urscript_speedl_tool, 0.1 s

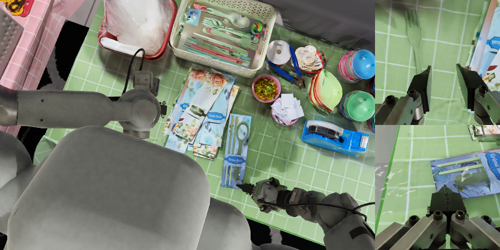R 140 1486 65, -70 67 26, 34 0 94, 0. L -95 1426 266, 3 98 17, 100 -2 -8, 28. Camera 1495, 0 99 15, 100 0 0

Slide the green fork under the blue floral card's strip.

speedl(in_tool([0.000, 0.000, 0.000, 0.00, 0.00, 0.00]), a=5) # right
rq_move(255) # right
speedl(in_tool([0.009, -0.014, 0.000, 0.02, 0.00, -0.01]), a=5) # left
rq_move(183) # left
